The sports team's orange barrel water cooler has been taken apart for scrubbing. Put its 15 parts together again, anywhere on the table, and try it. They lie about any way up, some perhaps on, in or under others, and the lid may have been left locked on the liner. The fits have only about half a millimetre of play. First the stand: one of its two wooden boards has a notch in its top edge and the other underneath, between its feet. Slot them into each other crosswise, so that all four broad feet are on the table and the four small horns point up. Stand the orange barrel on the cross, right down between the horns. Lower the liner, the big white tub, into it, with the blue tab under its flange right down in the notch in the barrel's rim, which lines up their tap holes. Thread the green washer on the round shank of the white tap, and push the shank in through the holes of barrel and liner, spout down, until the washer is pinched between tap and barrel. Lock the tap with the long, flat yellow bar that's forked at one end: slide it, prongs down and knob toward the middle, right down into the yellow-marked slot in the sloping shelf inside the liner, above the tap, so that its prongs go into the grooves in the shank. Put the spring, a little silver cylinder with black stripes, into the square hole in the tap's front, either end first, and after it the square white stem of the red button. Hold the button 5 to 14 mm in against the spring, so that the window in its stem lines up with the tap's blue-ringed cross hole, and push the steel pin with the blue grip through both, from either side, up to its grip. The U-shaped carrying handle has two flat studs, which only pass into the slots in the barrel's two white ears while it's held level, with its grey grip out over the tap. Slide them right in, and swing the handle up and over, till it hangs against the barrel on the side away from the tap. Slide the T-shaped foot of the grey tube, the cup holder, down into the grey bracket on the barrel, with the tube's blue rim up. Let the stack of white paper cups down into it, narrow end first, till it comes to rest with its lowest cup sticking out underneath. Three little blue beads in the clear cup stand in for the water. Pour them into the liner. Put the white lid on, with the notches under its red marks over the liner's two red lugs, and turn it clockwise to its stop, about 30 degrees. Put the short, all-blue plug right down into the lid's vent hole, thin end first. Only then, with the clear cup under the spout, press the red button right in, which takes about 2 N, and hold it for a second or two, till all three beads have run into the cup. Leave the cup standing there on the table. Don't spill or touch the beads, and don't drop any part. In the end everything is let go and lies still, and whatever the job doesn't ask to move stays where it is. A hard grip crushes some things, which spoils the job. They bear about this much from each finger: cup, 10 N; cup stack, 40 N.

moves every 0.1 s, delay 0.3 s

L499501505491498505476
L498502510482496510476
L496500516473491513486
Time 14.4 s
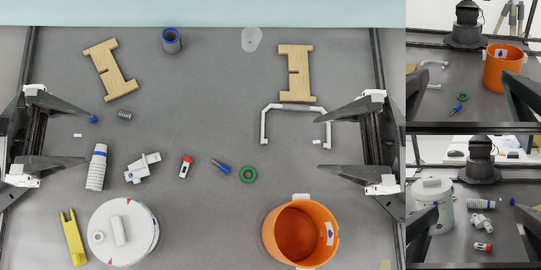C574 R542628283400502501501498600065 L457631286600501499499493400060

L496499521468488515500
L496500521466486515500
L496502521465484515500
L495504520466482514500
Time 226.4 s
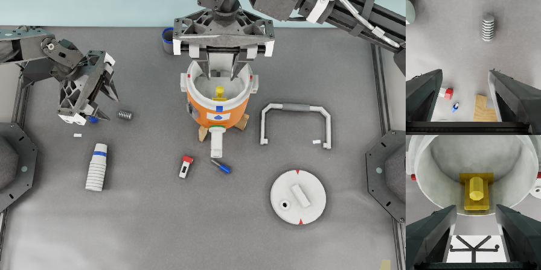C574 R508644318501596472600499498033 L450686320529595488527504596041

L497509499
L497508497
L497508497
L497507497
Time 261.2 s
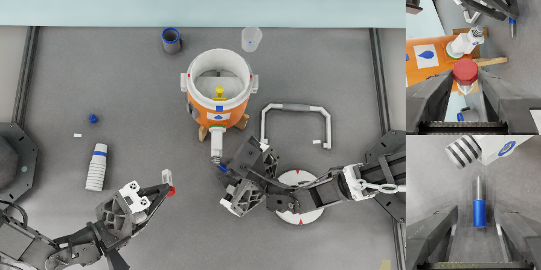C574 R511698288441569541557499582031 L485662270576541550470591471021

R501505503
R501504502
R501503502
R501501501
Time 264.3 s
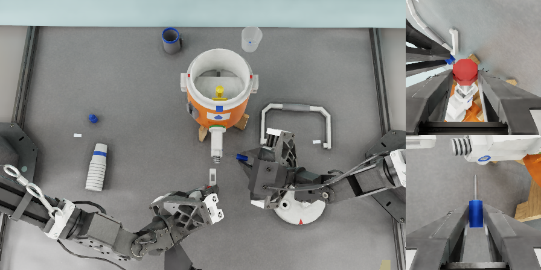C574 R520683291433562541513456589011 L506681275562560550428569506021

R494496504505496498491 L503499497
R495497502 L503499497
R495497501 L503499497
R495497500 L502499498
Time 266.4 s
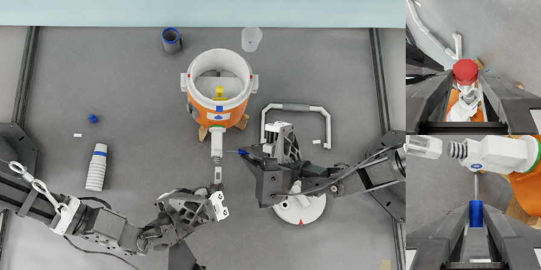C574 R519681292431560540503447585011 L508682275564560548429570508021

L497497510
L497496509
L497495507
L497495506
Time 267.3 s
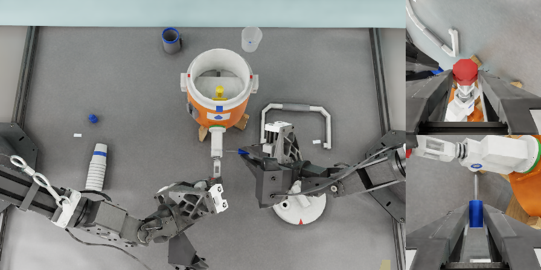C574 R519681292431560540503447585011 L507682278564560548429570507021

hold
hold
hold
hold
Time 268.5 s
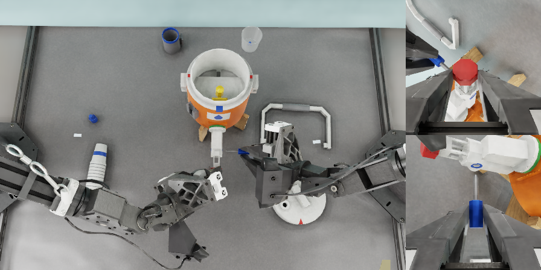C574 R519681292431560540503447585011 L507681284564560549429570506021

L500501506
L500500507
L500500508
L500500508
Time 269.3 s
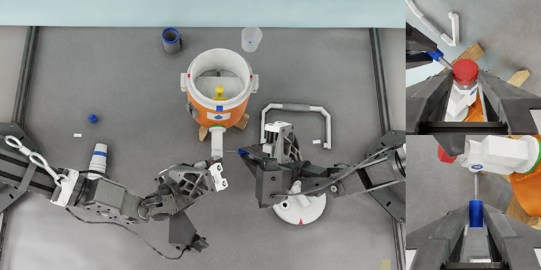C574 R519681292431560540503447585011 L508681287564560548429571506021

L500500503
L500500503
L500501502
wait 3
R497499500500498501491
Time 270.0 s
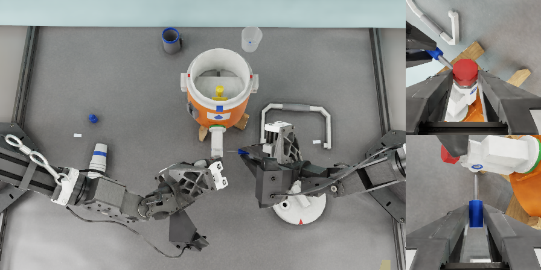C574 R519681292431560540503447585011 L508681287564560548429570506021

R494498502500497502491
R496498502
R498500501
hold
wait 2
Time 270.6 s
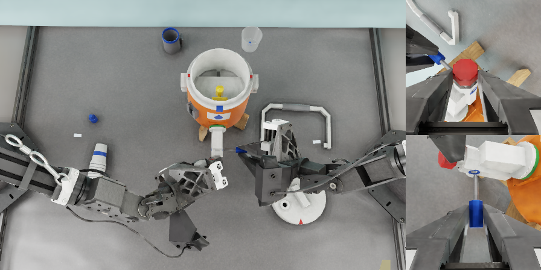C574 R518680293429559538502447585011 L508681287564560548429570506021

R500500499
R499501498
R497500498
R495499498
R495500499
R495500499
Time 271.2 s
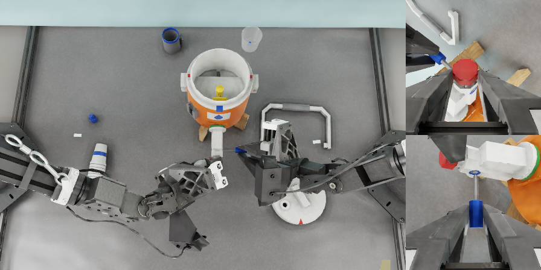C574 R517681293429559538502447585011 L508681287564560548429570506021

R496500499
hold
hold
hold
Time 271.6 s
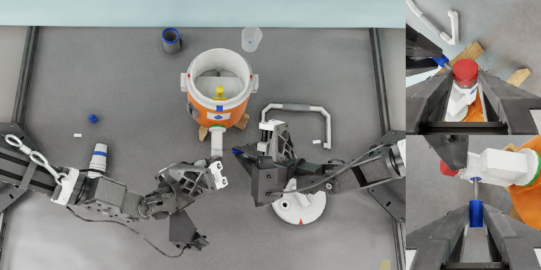C574 R516681292429559538502448585011 L508681287564560548429570506021

hold
R497500500
R493499500501501499491
R491500500
R493500500
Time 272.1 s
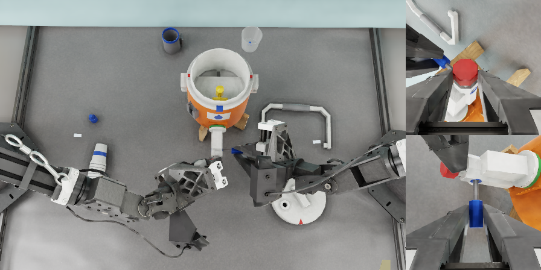C574 R515681293429559538502447585011 L508681287564560548429570506021

R493500500
R493500500
R492499500
R495500500
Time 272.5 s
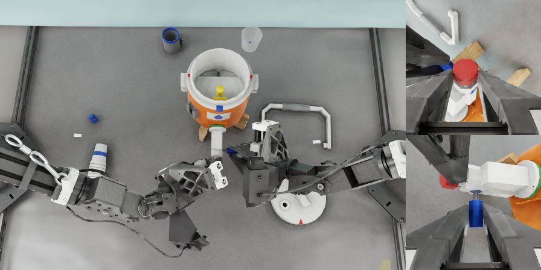C574 R513681293430559539502447585011 L508681287564560548429570506021

hold
hold
hold
hold
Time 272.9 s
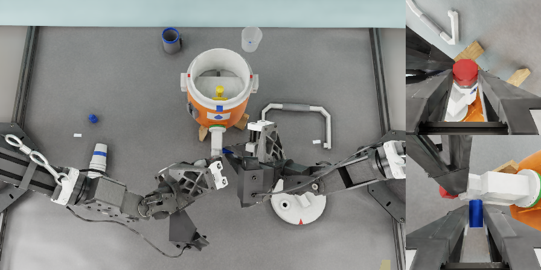C574 R511681293430559539502447585011 L508681287564560548429570506021

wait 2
R499499500500500500514 L500500500500500500514
R499499500500500500508 L500500500500500500508
L500500500500500500505
L499501498
L500500498
L499501498
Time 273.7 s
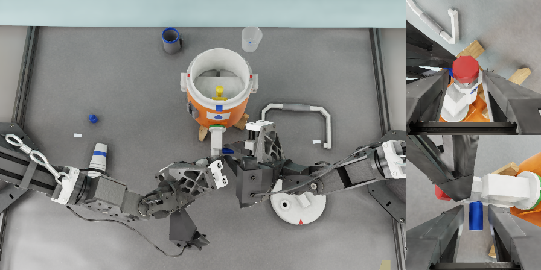C574 R510681293430559539502447585019 L508681288564560549429570506029

L500500498
L500501498
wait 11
R509494496500500500524 L492492494
R517487490500500500524 L484484488
R522483489495507501514 L470473485
R524483489491514503500 L460465487
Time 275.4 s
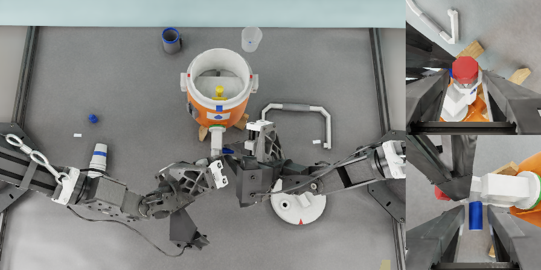C574 R512679293430559540503446584034 L507681287563560549429570506029

R520490497485525505500 L450461495
R517496503482532505500 L444461501
R512498507480535507500 L441462505
R509495508479536508500 L440462506
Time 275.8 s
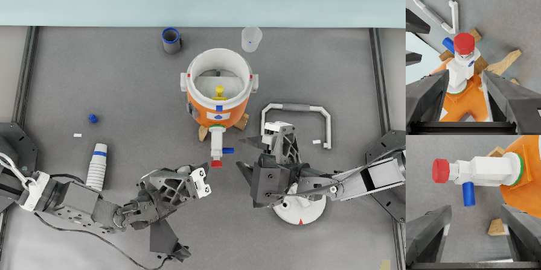C574 R520674292437562547523457587042 L493669282564560548429570506029

R510494509480536509500 L442465505
R512493511481537509500 L444467505
R514492515481538510500 L452474505
R515492517482538510500 L460480504
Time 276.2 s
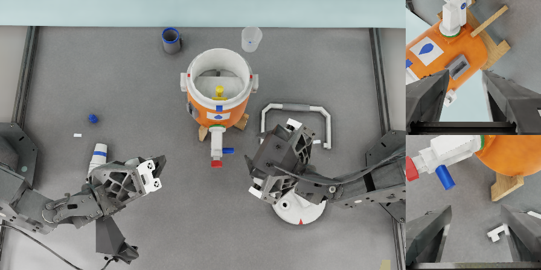C574 R525673295452568555559478578042 L476656283564559548430571506029

R516492518483538510500 L476491504
R517492519483538510500 L489499503
R517493520484538510500 L496504502
R517495520484538510500 L498505502
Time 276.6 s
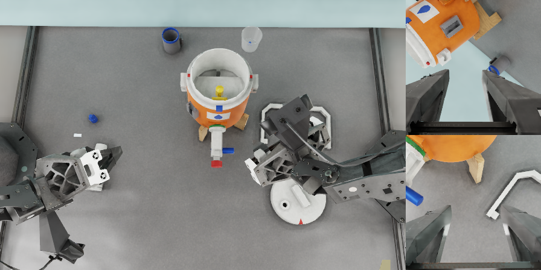C574 R532671302471576558590501544042 L462646284565559548430572505029

R517496520485538510500 L499505501
R518496520485538511500 L500504501
R517499520486538510500 L500503501
R517501520486538510500 L501502500
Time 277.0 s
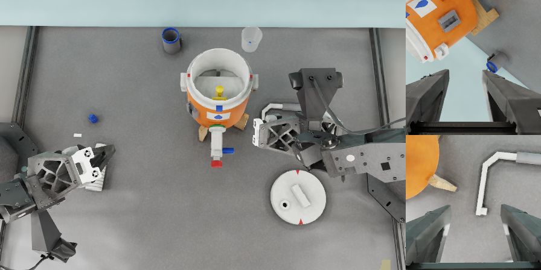C574 R540670309489585552599516495042 L461647285564560549430571505029

R515505519486539510500
R515507518486539510500
R513510517486539509500
R511513516486538509500
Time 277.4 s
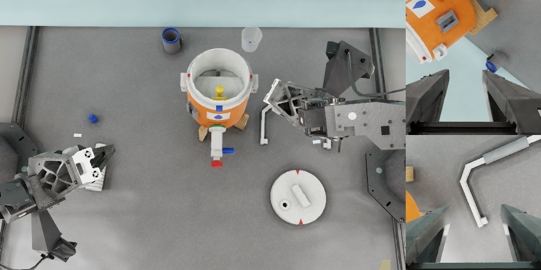C574 R549671316500592538581522446042 L461647285564560549429571506029

R509519515486538509500
R508524512486538508500
R506528510487537507500
R506531507487535506500
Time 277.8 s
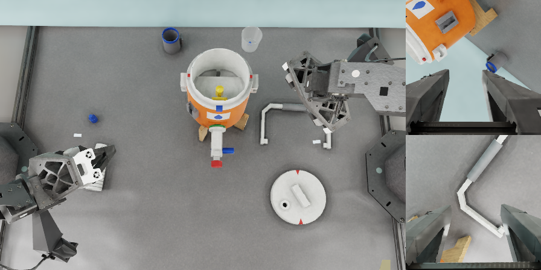C574 R555676322504598518537516408042 L461647285564560549429570506029

R505533504489526504500
R504533502492518503500
R502523500496509501500
R501513498498503500500
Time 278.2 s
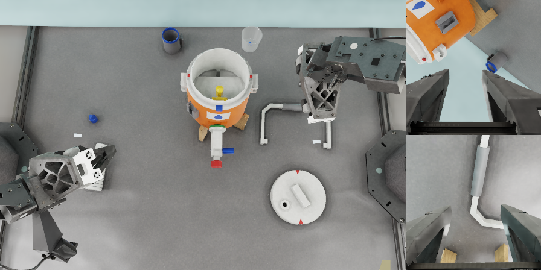C574 R557686324501600504498504400042 L461647285564560549429570506029

R500507498
R501506498
R501506498
R501506498
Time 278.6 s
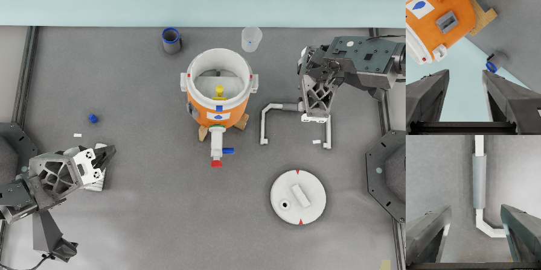C574 R557689324499600503493502400042 L461647285564560549429570506029

R501504498
R501502499
hold
hold
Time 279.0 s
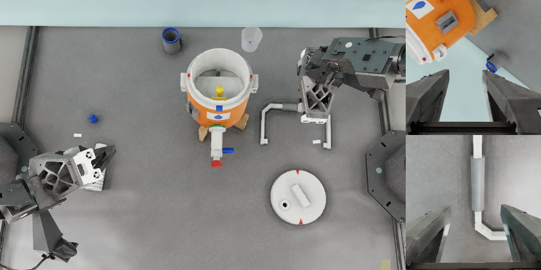C574 R558690324500600502493502400042 L461647285564560549429570506029

hold
R500513500500500500490
R500525500500501500490
R500527500500501500495
R500524501
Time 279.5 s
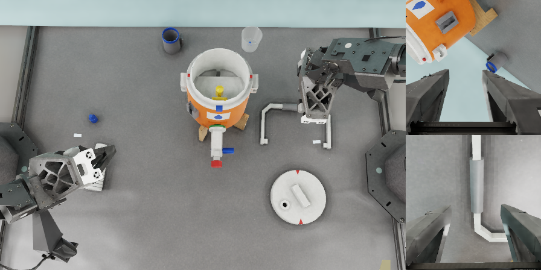C574 R558693324500600501493501400036 L461647285564560549429570506029

R500517502
R500512501
R501506501
R501502501
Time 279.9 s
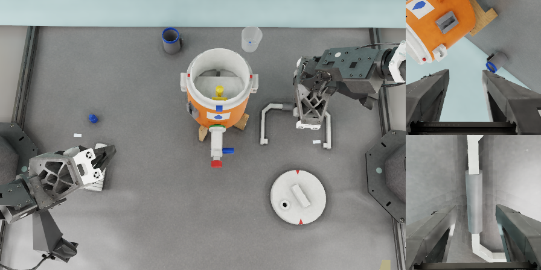C574 R557700324500600501492501400033 L461647285564560549429570506029

hold
hold
R501500500500500500467
R500500500500500500467
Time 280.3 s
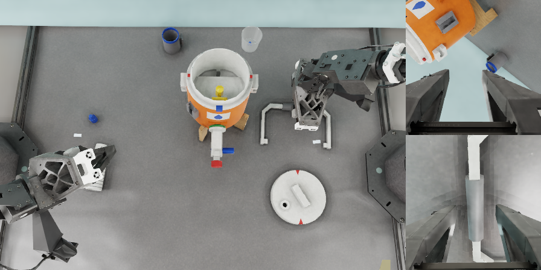C574 R557701324500600501492501400033 L461647285564560549429570506029

R500500500500500500482
R500500500500500500488
R500500500500500500488
R500500500500500500488
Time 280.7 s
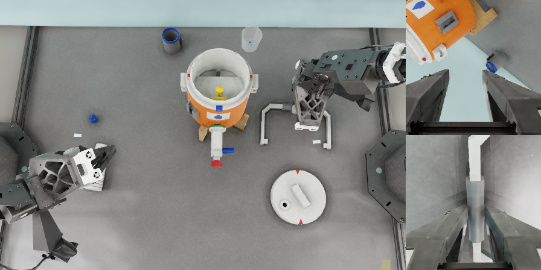C574 R558702324500600501492501400013 L461647285564560549429570506029

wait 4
R501485497500495500490
R501471494500491500490
R499459484500477500490
R496455475500465500490
R488452471501460501490
R481450469501460501490
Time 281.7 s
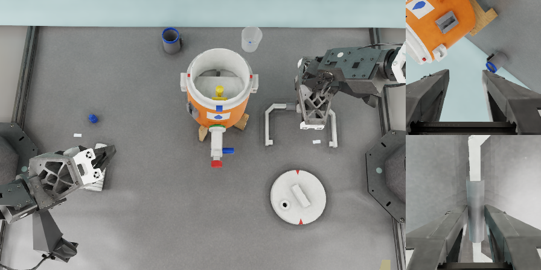C574 R559693321502600500511500401013 L461647285564560549429570506029

R475451470500462501490
R472453471500464501490
R469454472500466501490
R465454472500467502490
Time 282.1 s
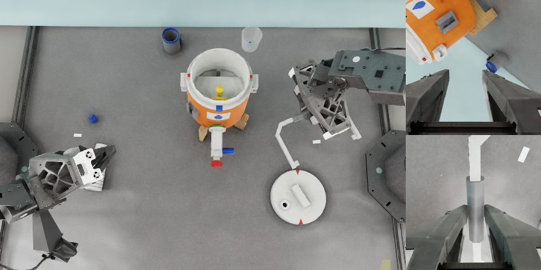C574 R555679312503600501551499414013 L461647285564560549429570506028

R461453471500465502490
R458453469500464501490
R455454469500463500490
R453454469500462501490
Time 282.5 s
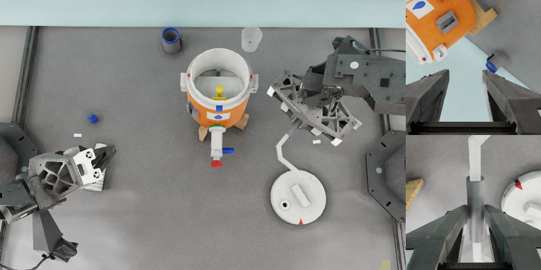C574 R545665302503600501582498443013 L461647285564560549429570506028

R452456469500461501490
R450457470500460501490
R451461471499458501490
R452464473499457502490
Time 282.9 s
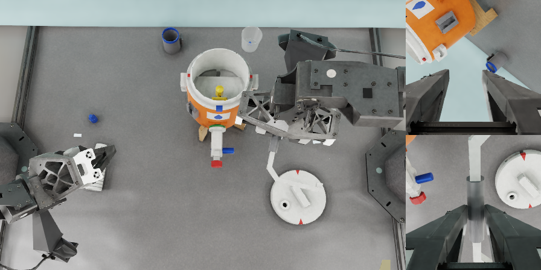C574 R529650292504600502599497487013 L461647285564560549429570506028

R457472478499458502490
R460477481499458502490
R468486486499458502490
R473493489499458503490
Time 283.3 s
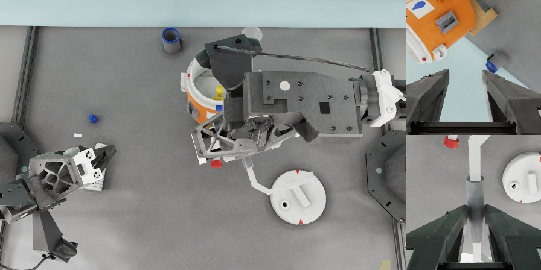C574 R511640283505600502589495545013 L461647285564560549429570506028

R482505496499458503490
R489513500499458503490
R498523506499461503490
R506531513499464502490
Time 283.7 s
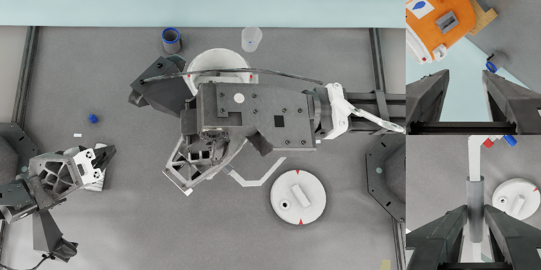C574 R503641280505600502558495581013 L461647285564560549429570506028

R512531517499470502490
R515526519499476504490
R512515520500483504490
R508507522500488505490
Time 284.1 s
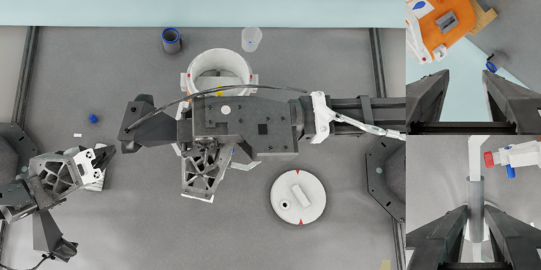C574 R504655283506600502514497599013 L461647285564560549429570506028

R503497515500494505490
R501491506500498504490
R499488501500499504490
R498487498500499504490
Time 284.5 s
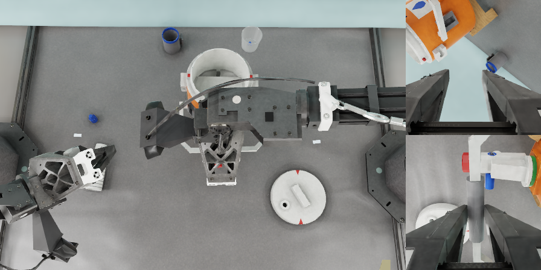C574 R508663290505600502498498600013 L461647285564560549429570506028

R498488498500499504490
R498488499500499504490
R497490498499499503490
R498494498
